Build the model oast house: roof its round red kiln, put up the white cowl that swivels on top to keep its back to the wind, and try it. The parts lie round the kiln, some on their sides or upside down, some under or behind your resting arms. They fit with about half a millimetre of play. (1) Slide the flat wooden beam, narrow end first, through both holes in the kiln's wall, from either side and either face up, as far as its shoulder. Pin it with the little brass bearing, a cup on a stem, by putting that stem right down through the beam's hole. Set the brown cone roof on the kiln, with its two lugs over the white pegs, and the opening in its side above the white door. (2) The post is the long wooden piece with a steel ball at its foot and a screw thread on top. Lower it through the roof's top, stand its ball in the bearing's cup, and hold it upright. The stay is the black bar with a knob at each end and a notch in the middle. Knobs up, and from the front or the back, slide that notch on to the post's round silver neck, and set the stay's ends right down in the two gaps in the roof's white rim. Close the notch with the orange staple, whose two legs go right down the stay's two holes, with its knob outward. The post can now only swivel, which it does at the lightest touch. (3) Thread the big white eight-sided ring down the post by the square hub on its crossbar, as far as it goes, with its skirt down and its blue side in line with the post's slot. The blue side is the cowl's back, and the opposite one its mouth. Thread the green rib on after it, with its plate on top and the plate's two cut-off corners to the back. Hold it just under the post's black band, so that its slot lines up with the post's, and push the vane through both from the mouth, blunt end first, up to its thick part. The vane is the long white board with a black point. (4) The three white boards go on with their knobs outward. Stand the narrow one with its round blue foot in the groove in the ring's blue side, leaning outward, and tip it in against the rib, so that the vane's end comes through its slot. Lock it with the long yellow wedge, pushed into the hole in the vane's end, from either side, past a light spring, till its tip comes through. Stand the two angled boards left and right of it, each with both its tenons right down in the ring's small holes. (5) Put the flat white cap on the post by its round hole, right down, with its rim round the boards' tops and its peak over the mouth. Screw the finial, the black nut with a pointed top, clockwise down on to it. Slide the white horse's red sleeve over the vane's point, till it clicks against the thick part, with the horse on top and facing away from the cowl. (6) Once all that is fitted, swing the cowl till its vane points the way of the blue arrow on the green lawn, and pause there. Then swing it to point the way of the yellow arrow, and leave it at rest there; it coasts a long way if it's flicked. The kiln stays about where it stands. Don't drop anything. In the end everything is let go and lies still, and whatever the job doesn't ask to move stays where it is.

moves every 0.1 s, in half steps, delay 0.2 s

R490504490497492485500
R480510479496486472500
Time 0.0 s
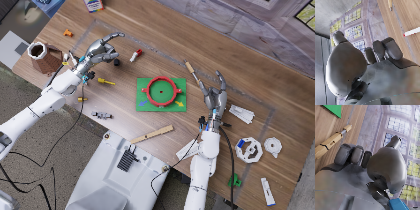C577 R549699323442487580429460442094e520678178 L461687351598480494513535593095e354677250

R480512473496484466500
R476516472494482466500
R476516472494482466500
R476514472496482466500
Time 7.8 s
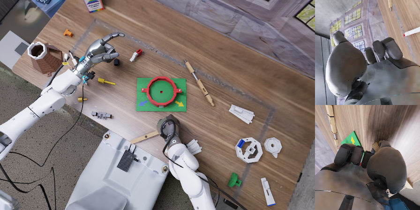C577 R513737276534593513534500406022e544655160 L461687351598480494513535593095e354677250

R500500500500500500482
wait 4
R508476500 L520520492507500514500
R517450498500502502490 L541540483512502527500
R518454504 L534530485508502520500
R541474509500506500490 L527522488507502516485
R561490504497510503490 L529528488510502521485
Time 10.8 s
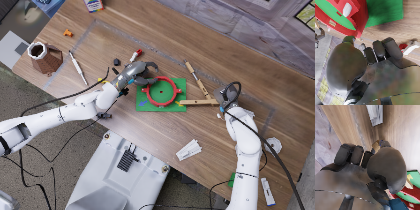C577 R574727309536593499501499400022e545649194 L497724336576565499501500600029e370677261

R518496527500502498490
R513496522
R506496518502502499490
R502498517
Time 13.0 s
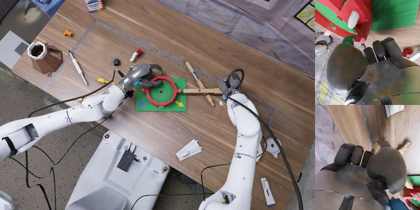C577 R577727320538593499499500400022e541646207 L502728335576564500500500600029e376678261

L508506500
L506502501500500500471
L502500500500500500471
L500498500500500500494
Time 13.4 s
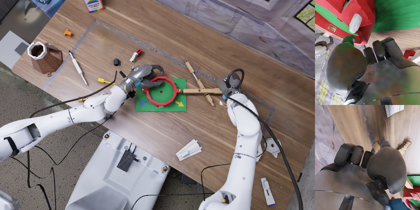C577 R577727320538593499499500400022e541646207 L504729335576565500500500600008e377678261

L500498500500500500494
L500498500500500500494
L500502500
L500504500
L500504500
L500504500
L500504500
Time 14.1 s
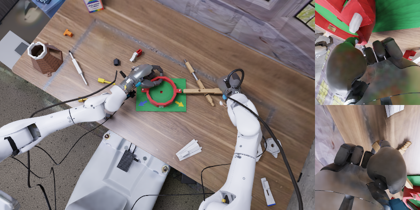C577 R577727320538593499499500400022e541646207 L504729335576564500500500600008e378678261

L500504500
L500504500
L498504500
L498504500
L498504500
L498504500
R491504496502504499490 L498504500
R483510492502506499490
R474516488
R478512491499500504490
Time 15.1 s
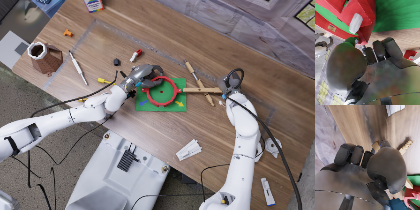C577 R576727320538592500496501400022e541647206 L504729335577564500500500600008e378678261

R482506496
R493504496
R491504496
R489504495
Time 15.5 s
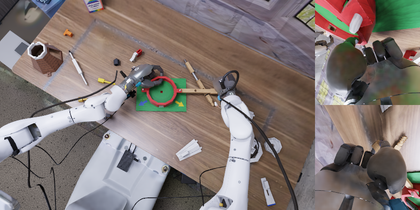C577 R572728319537593500496501400022e541650203 L504729335577564500500500600008e378678261

R484502496500500502490
R487504495
R495504497
R499504496
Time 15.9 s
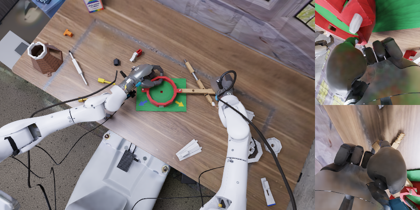C577 R569729319536593500496501400022e541650202 L504729335577564500500500600008e378678261

R501502496
R501502496
R501502496
R501502496
R501502496
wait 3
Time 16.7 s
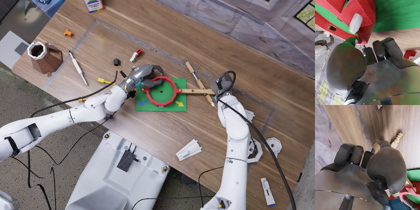C577 R569729319536593499496501400022e541651202 L504729335577564500500500600008e378678261

hold
R498500500500500502490
R496500499499500504490
R496500499
R495498503
R493498504
R491498504
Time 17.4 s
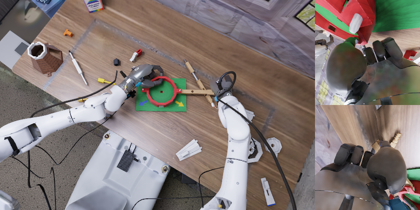C577 R569729318535594499496500400022e541651202 L504729335577564500500500600008e378678261

R487500503
R487500501
R483500502
R477500503
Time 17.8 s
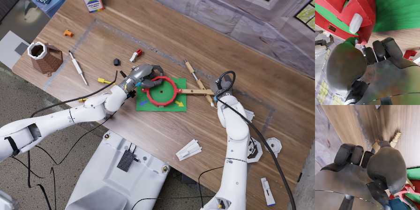C577 R568729318535594498495500400022e541651201 L504729335577564500500500600008e378678261

R500500500500500500490
R500500500
hold
hold
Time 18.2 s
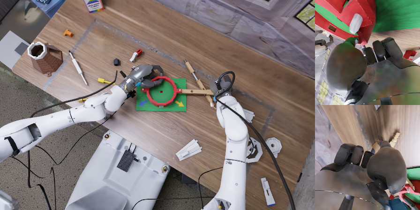C577 R568729318535593498495500400022e541651201 L504729335577564500500500600008e378678261

hold
R502500500
R506500501
R506500501
hold
R500500502500498502490
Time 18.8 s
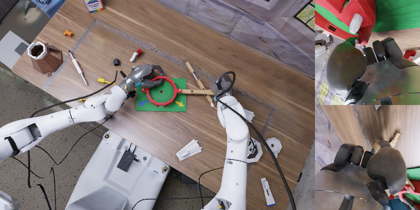C577 R569729318535593498495500400022e541651201 L504729335577564500500500600008e378678261

R500502502
R500500502
R495500503498498501490
R493502503
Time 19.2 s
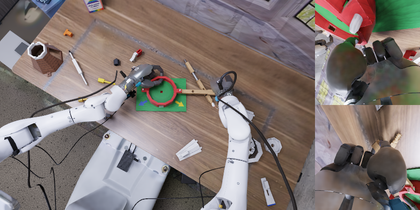C577 R569729318535594498496500400022e541650202 L504729335577564500500500600008e378678261

R496500501
R496500499
R494500499
R492502498
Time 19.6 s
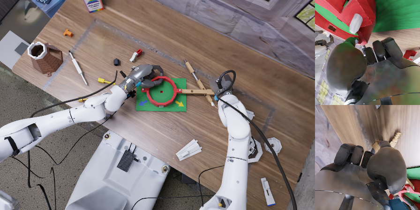C577 R568729319535594498496499400022e541650203 L504729335577564500500500600008e378678261

R492502498
R492500500
R490500500
R485500501
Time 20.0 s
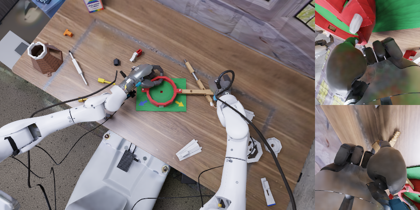C577 R567729318535594497496499400022e541651202 L504729335577564500500500600008e378678261

R481502502
R500500500500500500490
R500500500
R504500499
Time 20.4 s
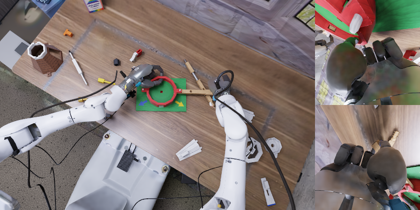C577 R566729318535594497496499400022e541651202 L504729335577564500500500600008e378678261

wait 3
R502500499
R500500498
R499500498
R494500499
R492500498
R494500499
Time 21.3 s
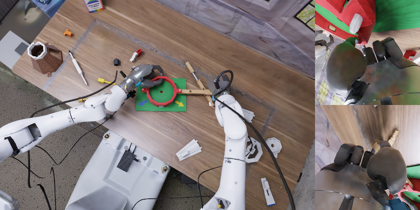C577 R566729318535593497496498400022e541651201 L504729335577564500500500600008e378678261

hold
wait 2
R492502500500500498490
R487504501499502494490
R485506501499502494490
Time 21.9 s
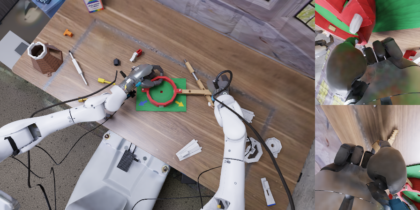C577 R566728318536593497495499400022e541652201 L504729335577564500500500600008e378678261

R481504502
R477504503
R479502501
R481502502
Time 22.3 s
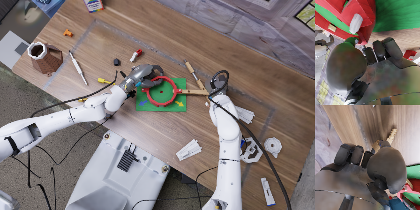C577 R564729318539592496494499400022e540653200 L504729335577564500500500600008e378678261

R481502502
R483502502
R479502501
R479502501
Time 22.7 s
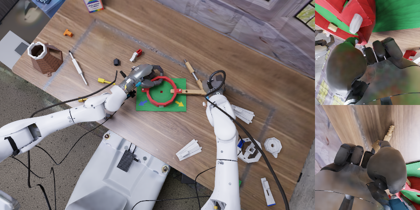C577 R561729318539592496494498400022e540654199 L504729335577564500500500600008e378678261

R481502502
R481502502
R479500501
R481500502
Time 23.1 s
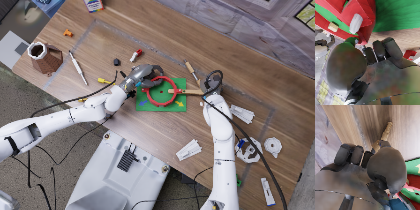C577 R559729318539592496494498400022e540655199 L504729335577564500500500600008e378678261

R481502502
R479502501
R481502502
R481500502
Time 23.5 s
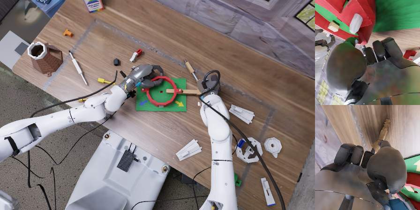C577 R556729318539592496494498400022e539656198 L504729335577564500500500600008e378678261

R481500502
R481502502
R481502502
R481502502
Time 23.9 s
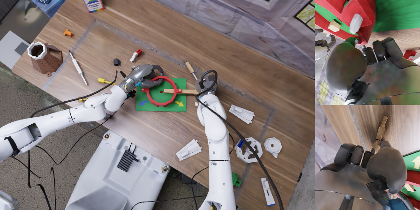C577 R553729318539592496494498400022e539656198 L504729335577564500500500600008e378678261

R481500502
R481500502
R481502502
R479502501
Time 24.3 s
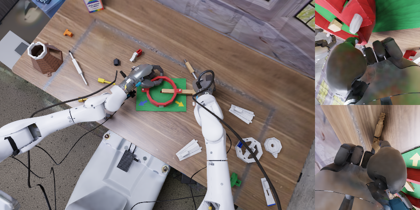C577 R551729318539592496494498400022e538657198 L504729335577564500500500600008e378678261

R481502502
R481502502
R481502502
R479502501
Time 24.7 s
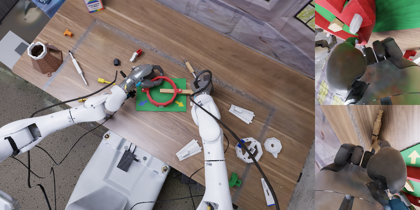C577 R548729318539592496494499400022e538658198 L504729335577564500500500600008e378678261

R479502501
R481502502
R481502502
R482500500
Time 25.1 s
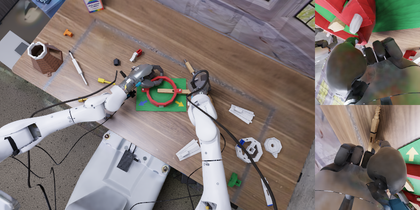C577 R545729318539592496494499400022e537659197 L504729335577564500500500600008e378678261

R481502502
R479502501
R475502500
R479502501
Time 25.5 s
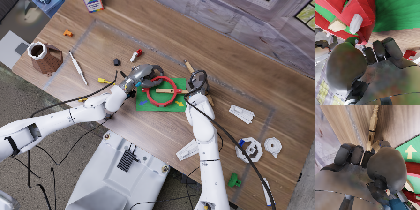C577 R543729318539592496494499400022e537659197 L504729335577564500500500600008e378678261

R479502501
R477502501
R482502500
R477502501
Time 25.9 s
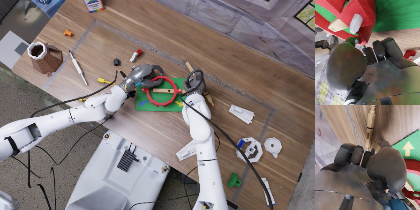C577 R541729318539592496493499400022e536660197 L504729335577564500500500600008e378678261

R475502502
R477502501
R484502500
R492502500
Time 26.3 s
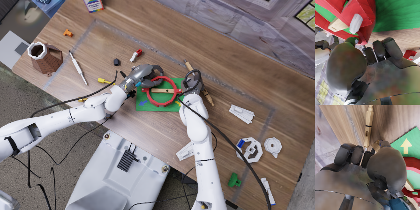C577 R538729318539592496494499400022e535661197 L504729335577564500500500600008e378678261

R492502500
R492502500
R492504500
R492504500
R494502501
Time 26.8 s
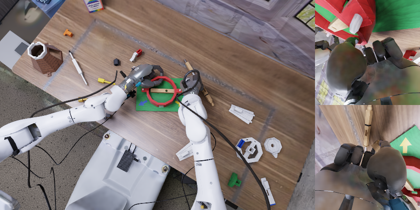C577 R538729318539592496494499400021e535661197 L504729335577564500500500600008e378678261

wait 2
R496500499
R496498499500498502490
R494498499
R496498499
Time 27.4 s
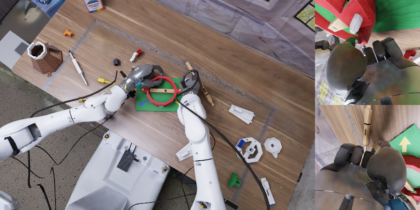C577 R536729319538592497495499400021e535661197 L504729335577564500500500600008e378678261

R496498499
R500500500
hold
hold
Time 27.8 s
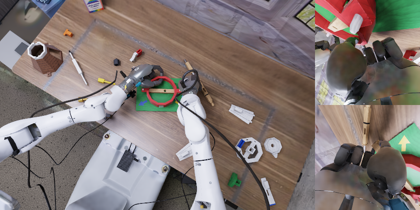C577 R536729319538592497495499400021e535661197 L504729335577564500500500600008e378678261

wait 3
R504500499
R508500500
R508498500
R508498500
R508498500
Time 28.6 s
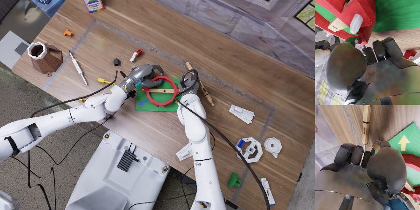C577 R536729319538593497495498400021e535661198 L504729335577564500500500600008e378678261

R506498499
R506498499
R507496497
R506496499
R506498499
R506498499
R506498499
R504498499
R504498499
R504498501
R504498501
R502498500
R500498500500498498490
R498498500
R494500501
R492500500
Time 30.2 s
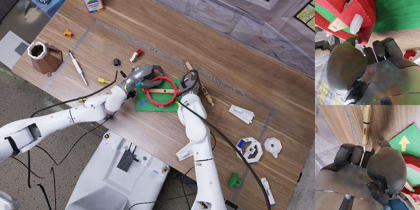C577 R536729318538592497496498400021e535661197 L504729335577564500500500600008e378678261

R489500502
R487500501
R485500501
R483500502
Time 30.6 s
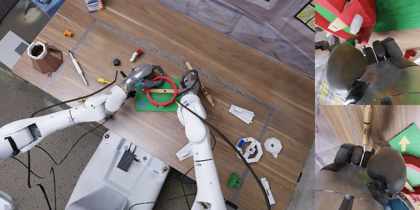C577 R536729318539592497495498400021e535661197 L504729335577564500500500600008e378678261

R481500504
R479500503
R477500503
R474500504
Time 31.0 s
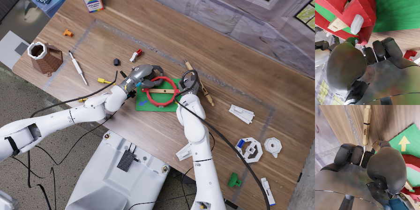C577 R536729318539592496495498400021e535661197 L504729335577564500500500600008e378678261

R472500504
R470500503
R500500500500500500490
hold
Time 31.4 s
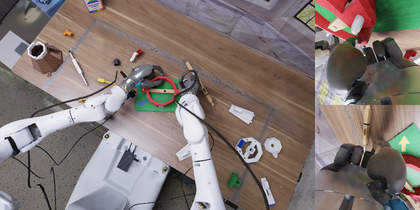C577 R536729318540592496494498400021e535661197 L504729335577564500500500600008e378678261

hold
hold
R496502501
R496502501
R495502503
R495502503
R496502501
R496502499
R496502499
R496500501
R496500501
R496500501
R494500501
R500500500
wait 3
R504500501
R510500500
R508500500
R509498498
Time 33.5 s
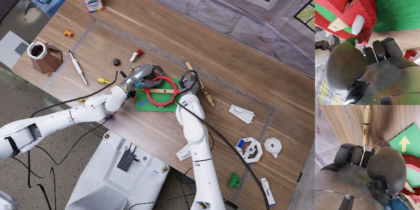C577 R536729318539592496495498400021e535661197 L504729335577564500500500600008e378678261

R509498498
R508498500
R506498499
R506498499
R504498499
R504498499
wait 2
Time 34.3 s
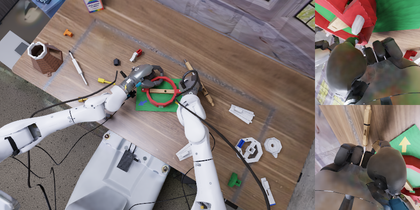C577 R537729318539592496494498400021e535661197 L504729335577564500500500600008e378678261

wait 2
R498498500
R497498497
R494498499
R492498500
R500500500
hold
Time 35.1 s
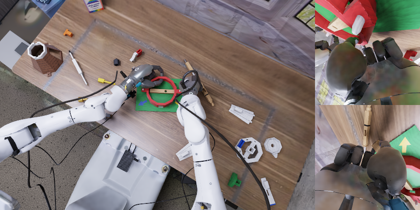C577 R537728317540592496494498400021e535661197 L504729335577564500500500600008e378678261

hold
hold
hold
R502500500
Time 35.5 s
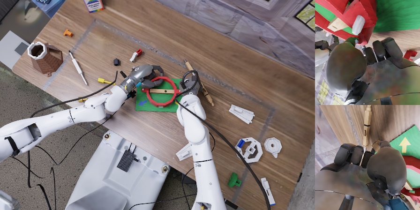C577 R537728317540592496494498400021e535661197 L504729335577564500500500600008e378678261

R504500499
R504500499
R504500499502502500490
R505498497
R505498497504500499490
R500498498506500499490
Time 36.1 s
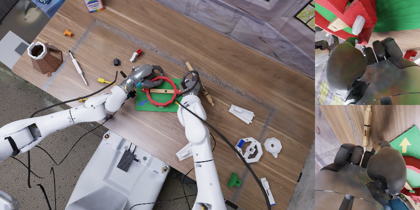C577 R538728317539592496494499400021e536661196 L504729335577564500500500600008e378678261

hold
L497502503
L497502503
L497502503
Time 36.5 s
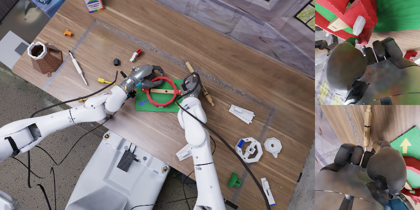C577 R538728317539592499494501400021e536662194 L504729335577564500500500600008e378678261

L497502503
L497502503
L497502503
L497502503
L497502503
R498498501 L497502503
R496498501 L497502503
R493498503 L497502503
R491498502 L495502503
R489498504 L495502503
R487498503 L495502505
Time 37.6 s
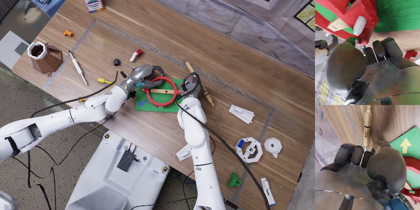C577 R538728316540592498493501400021e536662194 L505729335577564500501500600008e378678261

R485498505 L495502505
R483498504 L495502505
R480498506 L495502505
R478498505 L495502505
